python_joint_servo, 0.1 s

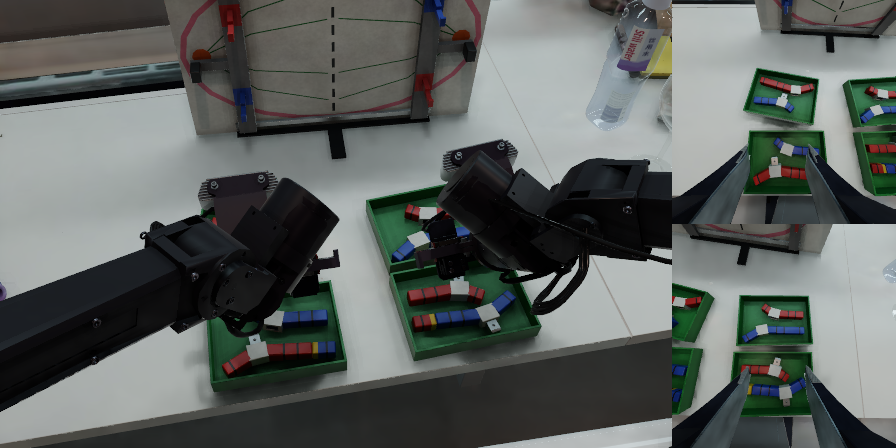R joints 52 79 54 -38 29 39, 262 -108 116, 60 1 -80, 8 -99 6, 59. L joints -50 71 49 -40 -32 -43, 256 144 121, 63 3 -78, 3 -100 -1, 60. Camera -148 109 715, 60 -8 -79, -14 -99 0
right.servo_j([0.907, 1.382, 0.941, -0.667, 0.513, 0.678])
right.gripper.move(0.059)
left.servo_j([-0.875, 1.236, 0.863, -0.702, -0.556, -0.749])
left.gripper.move(0.060)

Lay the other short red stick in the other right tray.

right.servo_j([0.915, 1.364, 0.927, -0.638, 0.536, 0.743])
right.gripper.move(0.060)
